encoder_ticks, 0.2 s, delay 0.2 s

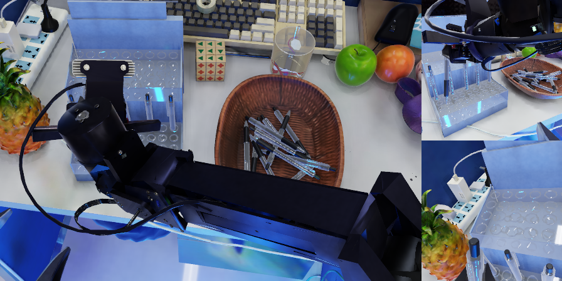R joints 56 120 91 7 31 29, 417 141 185, 86 36 -36, 27 -92 -29, 9. L joints -19 3 1 2 15 2, 216 185 185, 83 -55 -2, -55 -83 -1, 88. Camera -3 -1 724, 55 -5 -83, -4 -100 4
2684,3418,3087,2132,2401,2376,9,1834,2084,2060,2074,2222,2067,88

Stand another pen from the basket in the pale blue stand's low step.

2693,3470,3069,2318,2413,2123,0,1834,2084,2060,2074,2222,2067,88
